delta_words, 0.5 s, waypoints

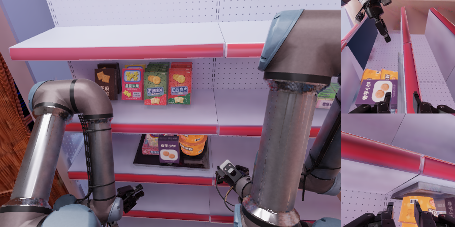R 189 716 660, -23 40 89, -96 4 -26, 36. L -166 777 606, 81 -1 58, 0 100 1, 37. Camera 790, -3 55 84, 100 5 0

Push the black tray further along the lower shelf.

done
